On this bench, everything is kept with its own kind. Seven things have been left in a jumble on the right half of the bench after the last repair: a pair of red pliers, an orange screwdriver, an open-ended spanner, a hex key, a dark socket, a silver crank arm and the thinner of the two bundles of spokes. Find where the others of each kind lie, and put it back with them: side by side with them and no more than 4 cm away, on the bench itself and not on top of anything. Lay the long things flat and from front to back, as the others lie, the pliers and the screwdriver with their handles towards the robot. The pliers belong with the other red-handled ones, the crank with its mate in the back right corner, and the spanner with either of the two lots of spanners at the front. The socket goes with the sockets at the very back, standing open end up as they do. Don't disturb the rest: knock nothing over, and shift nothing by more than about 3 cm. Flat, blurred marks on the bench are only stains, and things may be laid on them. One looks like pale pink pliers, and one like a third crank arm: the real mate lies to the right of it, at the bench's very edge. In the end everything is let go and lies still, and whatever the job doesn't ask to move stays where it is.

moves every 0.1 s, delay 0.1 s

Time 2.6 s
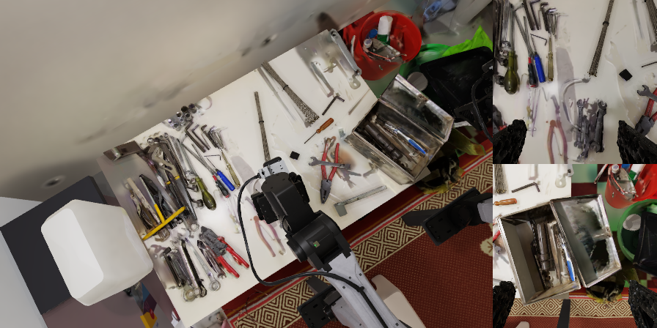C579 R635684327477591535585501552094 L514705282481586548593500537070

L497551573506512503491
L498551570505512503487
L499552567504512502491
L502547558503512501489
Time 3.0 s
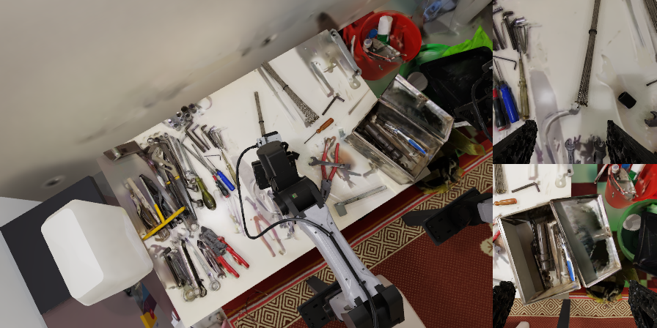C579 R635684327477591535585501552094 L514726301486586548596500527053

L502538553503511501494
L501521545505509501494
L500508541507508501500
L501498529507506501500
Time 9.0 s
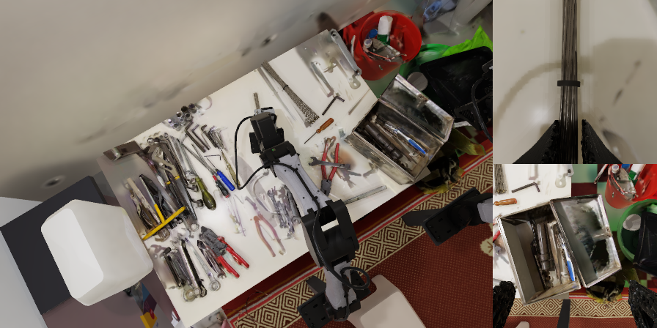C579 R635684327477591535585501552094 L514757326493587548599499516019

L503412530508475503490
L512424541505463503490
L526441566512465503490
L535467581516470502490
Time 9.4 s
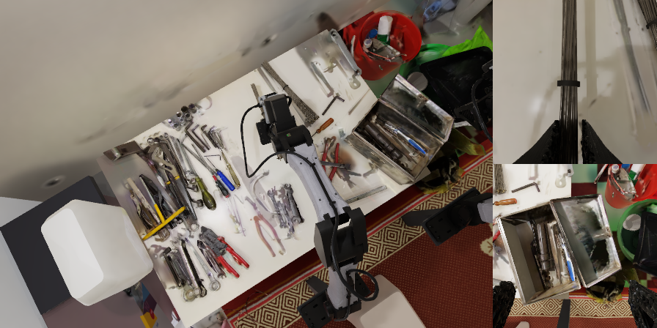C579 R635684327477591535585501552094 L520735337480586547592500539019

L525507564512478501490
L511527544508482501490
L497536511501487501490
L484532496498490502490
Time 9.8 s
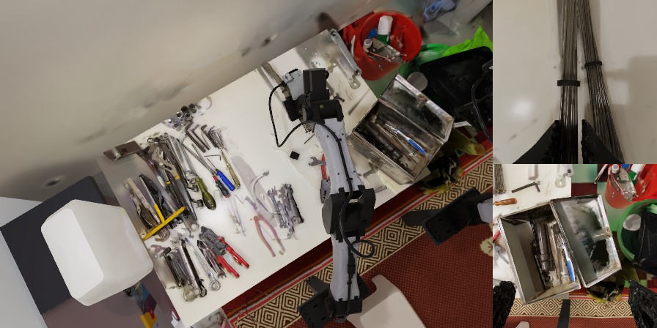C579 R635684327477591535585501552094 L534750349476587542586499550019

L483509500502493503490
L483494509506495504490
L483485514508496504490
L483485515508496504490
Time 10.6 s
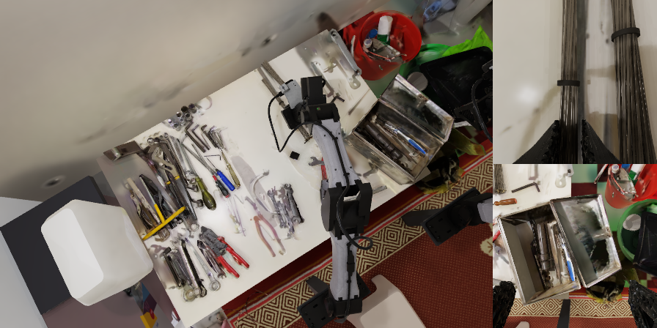C579 R635684327477591535585501552094 L532755345473589537584503555019

L492487514507499502490
L498490510505500501490
L501494506503501500490
L502500502
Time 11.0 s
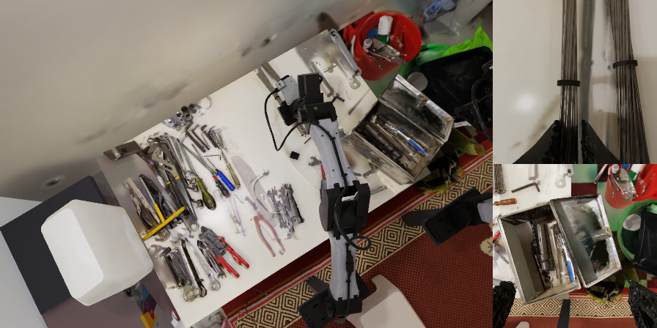C579 R635684327477591535585501552094 L530752349470586542583501556019

L502501500
L502502499
L502502499
L502502499
L502502499
L502502499
L502502499
L502502499
L502502499
L501508502500500500490
L501515504501500500490
L501521503
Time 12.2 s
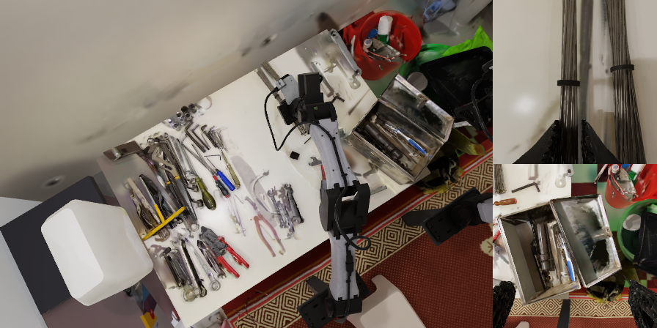C579 R635684327477591535585501552094 L529753349470585543583501556019

L501524500499500500490
L501520498
L501514498
L501508498
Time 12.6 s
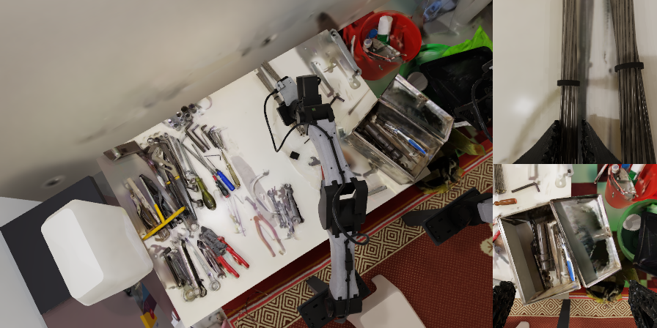C579 R635684327477591535585501552094 L529757350470586542583501556019

L501505498
L501505498
L501505498
L501505498
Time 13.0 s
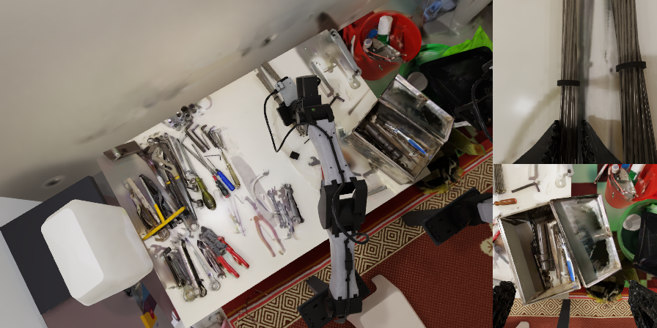C579 R635684327477591535585501552094 L529758350470586543583501556019

L501503498
L501503498
L501503498
L501502498
L500502498
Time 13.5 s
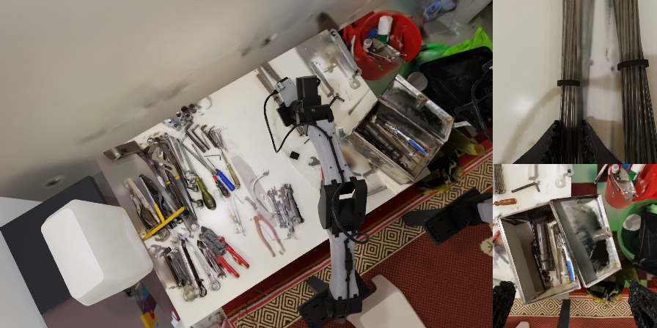C579 R635684327477591535585501552094 L529758350470585543583501556019

L500502498
L500502498
L500502497
L500502497
L500502497
L500502498499500500514
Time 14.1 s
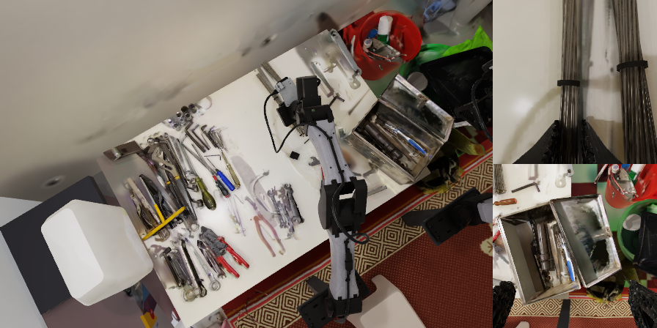C579 R635684327477591535585501552094 L529758350470585543583500556019

L500502498499500500513
L500501497498500500511
L501501497
L501473494498501499500
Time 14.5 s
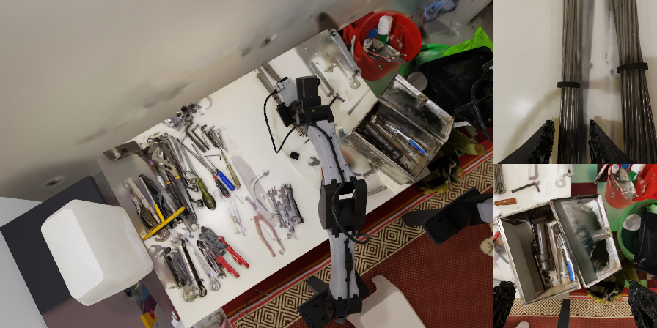C579 R635684327477591535585501552094 L529758350470585544583500556030

L502445492499501499500
L507430490498506499500
L511417492500511499500
L529412500503534500500
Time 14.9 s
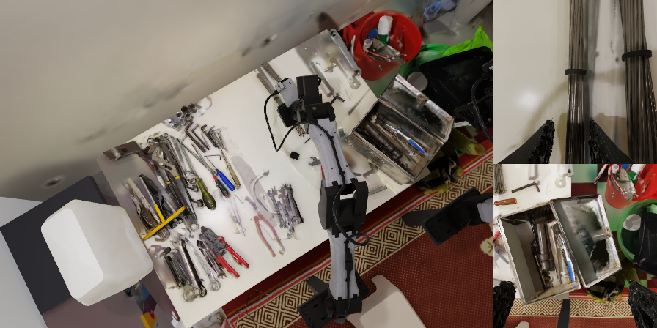C579 R635684327477591535585501552094 L530753347471588537584504554030

L547414506505555499500
L556435505505565499500
L558456501505567498500
L556471495507563499500
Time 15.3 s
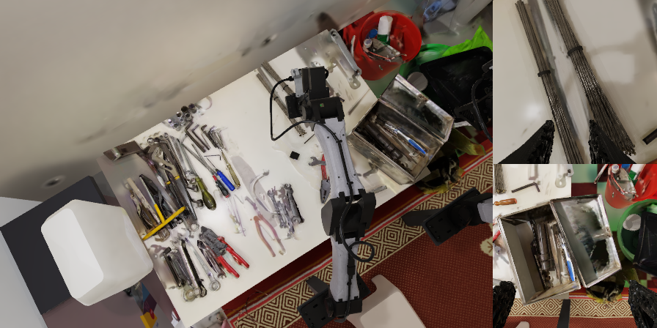C579 R635684327477591535585501552094 L540739348493589546600503509030

L555479491508560498500
L551484492509552497500
L548483499512545496500
L544486498511535495500
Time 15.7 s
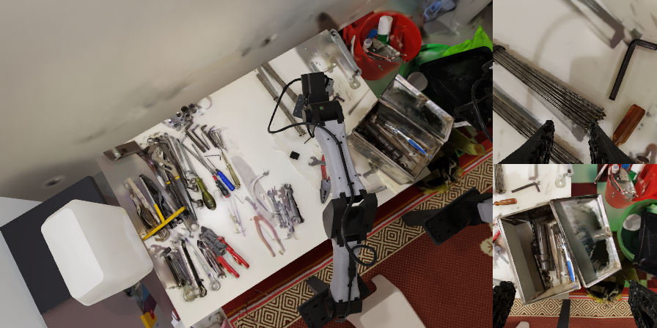C579 R635684327477591535585501552094 L552744343517590540592499461030

L542490496508527495500
L532482500508518495500
L522472505510512496500
L514467509511508496500
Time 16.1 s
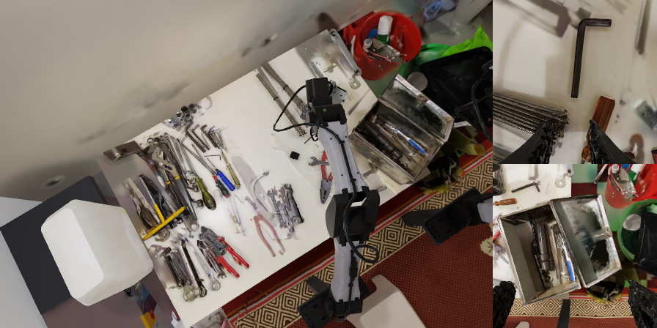C579 R635684327477591535585501552094 L561750341527590535583497445030

L510468508510506496500
L509467508510505496500
L509466508509504496500
L508470507508503497500
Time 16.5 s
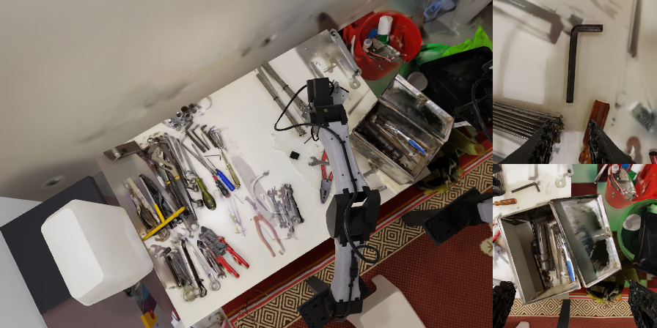C579 R635684327477591535585501552094 L562747341529588537582497442030

L505478506506502498500
L503489504504502499500
L502498503
L501502501
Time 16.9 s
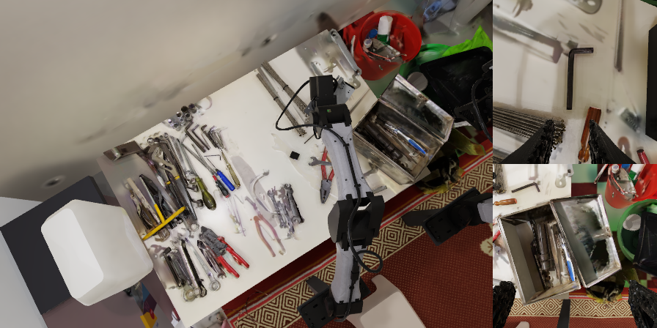C579 R635684327477591535585501552094 L563741343532586541580499440030

L500502501
L500502501
L500502501
L500502501
L500502501
L500502501
L499502501
L499502501
L499502501
L499502500
L499503500
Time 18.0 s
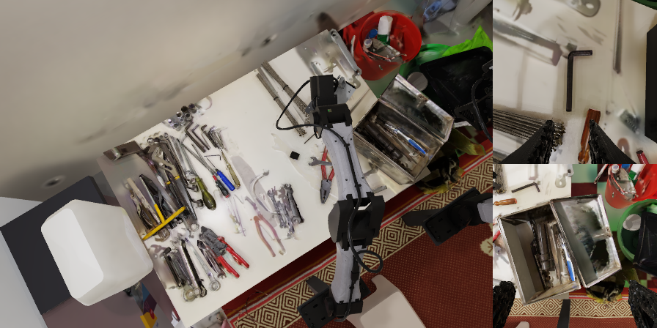C579 R635684327477591535585501552094 L563741343532585541580499440030

L499503500
L499503500
L502510505
L506517509498500500500
L511529519498501500500
L515542525498502500500
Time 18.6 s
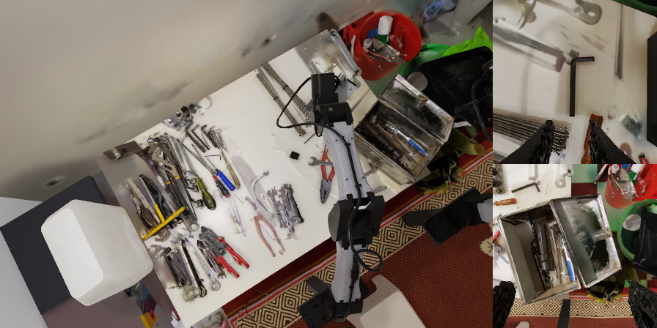C579 R635684327477591535585501552094 L564740347532584544579502439030

L514550521496501500500
L511549514496500500500
L506539508496499500500
L502530506498498500500
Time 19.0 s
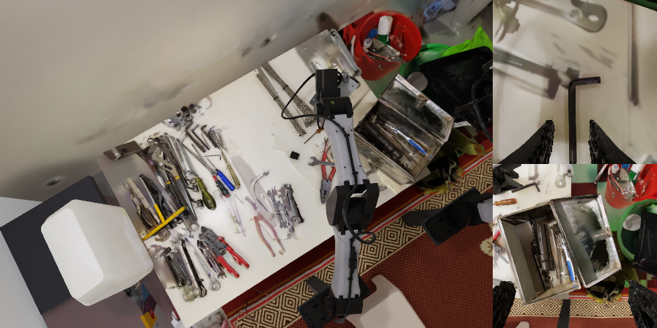C579 R635684327477591535585501552094 L570753353534585541577500436030

L499524504498498500500
L499525501497497500500
L499524499496497500500
L499521498496497500500
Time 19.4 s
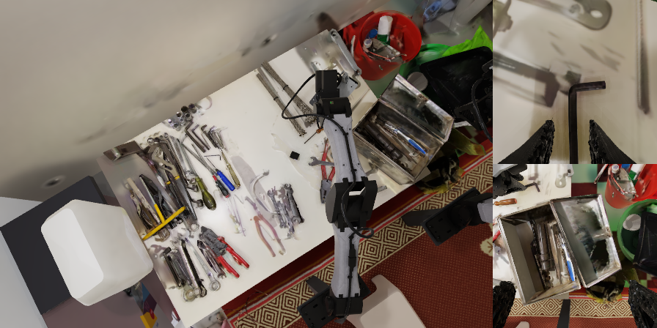C579 R635684327477591535585501552094 L570755354534584542577501436030

L499519497496497500500
L499517497496497500500
L499517497496497500500
L499518497496497500500
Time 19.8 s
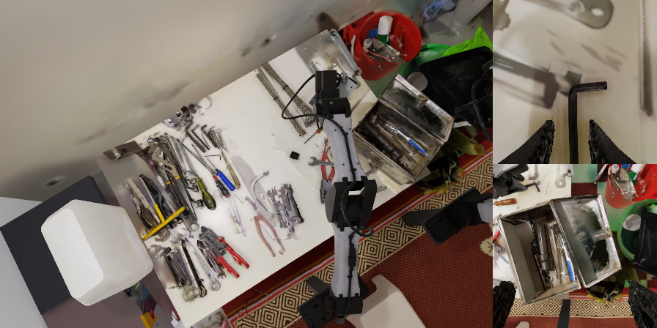C579 R635684327477591535585501552094 L570756354534584542577501436030

L498516497496498500500
L499513497497499500500
L499508497
L499507497
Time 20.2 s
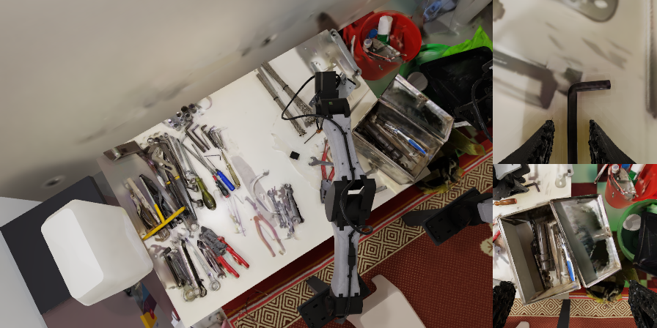C579 R635684327477591535585501552094 L570758354533585541578499438030

L499507497
L499507497
L499507497
L499506497
L499506497
L499506497
L499506497
L499506497
L499506497
L499506497
L500506497
L500506497
L500506497
L500505497
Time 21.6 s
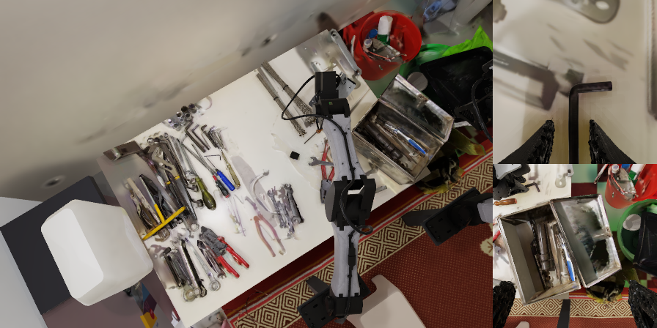C579 R635684327477591535585501552094 L570758354533585541578500438030

L500505496
L500505496498500501470
L500504496498500501470
L500503495497500500488
L501503494497500500494
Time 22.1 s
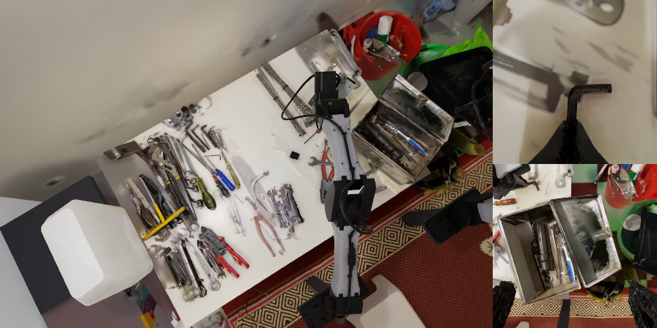C579 R635684327477591535585501552094 L569758355532584543578501438007

L501503494497500500494
L501503494497500500494
L500474488
L498444482498499500494
L493424482500496500494
L488405483502492501494
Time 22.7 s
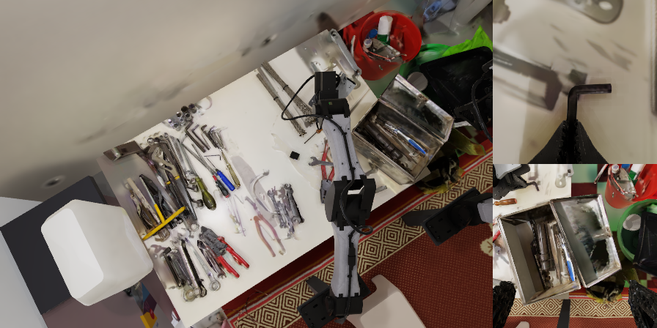C579 R635684327477591535585501552094 L569758352532587538579498438007

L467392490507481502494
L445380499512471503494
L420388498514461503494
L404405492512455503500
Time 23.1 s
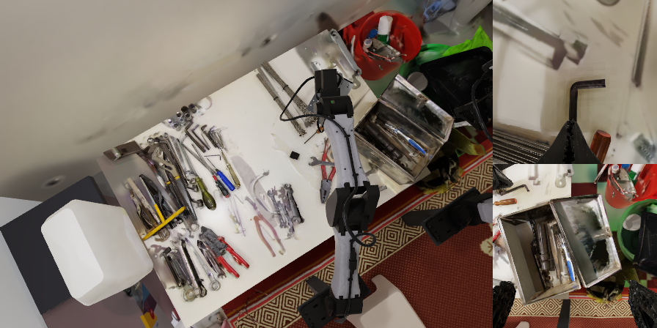C579 R635684327477591535585501552094 L559745347522589539589498455000

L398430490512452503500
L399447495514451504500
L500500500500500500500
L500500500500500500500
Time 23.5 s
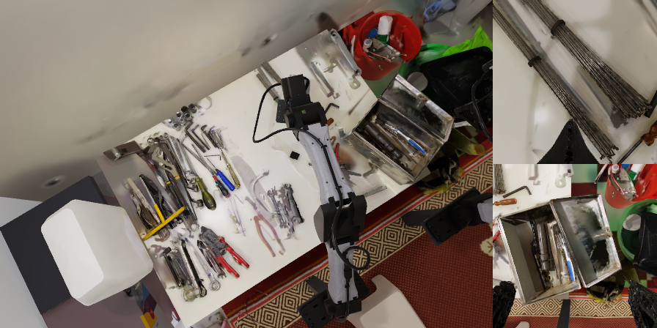C579 R635684327477591535585501552094 L530744340502592540600500496000

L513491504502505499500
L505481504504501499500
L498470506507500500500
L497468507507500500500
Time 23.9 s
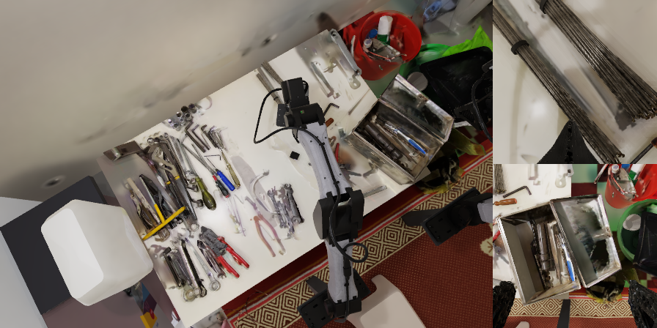C579 R635684327477591535585501552094 L535749340504593536600499490000

L497469507507500500500
L503446505510506500514
L508424503513512500508
L525424505514521498513
L541426507516527498506
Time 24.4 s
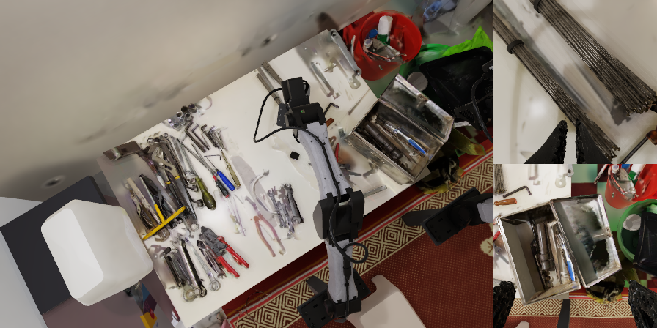C579 R635684327477591535585501552094 L537745339508593536599498484011

L555442506515532496516
L565459504513536495512
L563471502510531495512
L553477499508525496506
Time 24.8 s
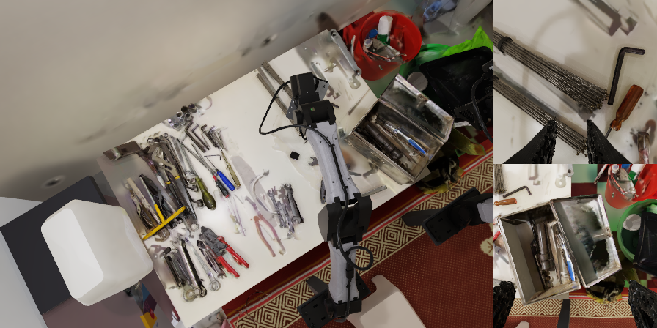C579 R635684327477591535585501552094 L551739341522590538590496457030

L533478498507516497500
L518476499507510497500
L511473501507506498500
L508471502507505498500
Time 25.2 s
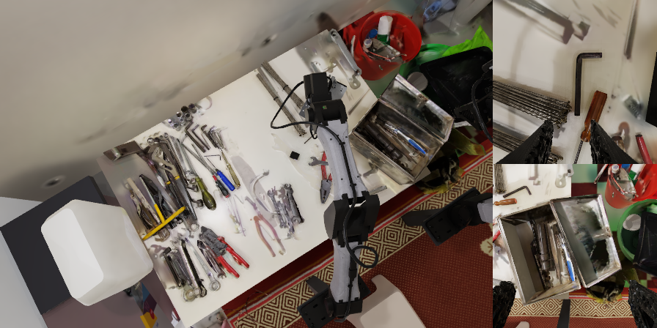C579 R635684327477591535585501552094 L558741340528589535585494448032

L508471503507504498500
L508471503507504498500
L506472502507503499500
L504474502506502500500
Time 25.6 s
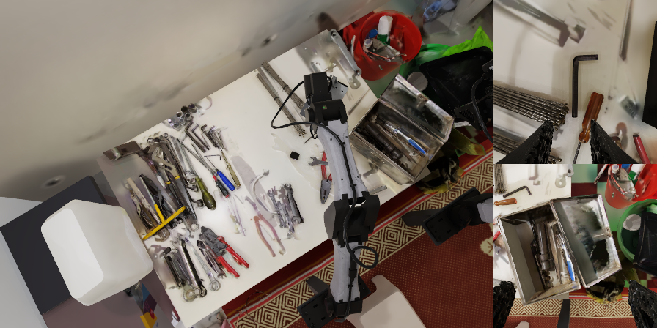C579 R635684327477591535585501552094 L559739340530588536584494446032

L502480502505501500500
L501492501
L500503501
L500507501
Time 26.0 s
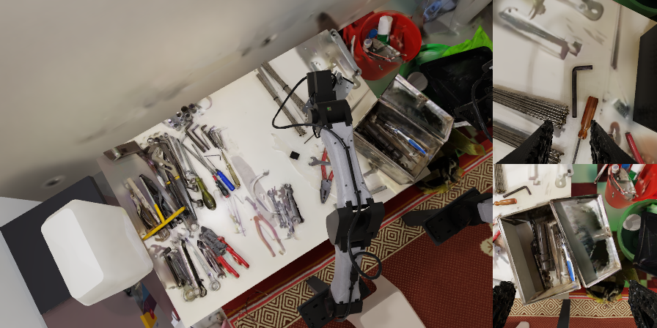C579 R635684327477591535585501552094 L560732341531586540583496445032

L499507501
L499507501
L499507501
L500507501
L499507501
L499507501
L499506501
L500506500
L500511513503498502500
L500516525506497504500
L506531531505498505490
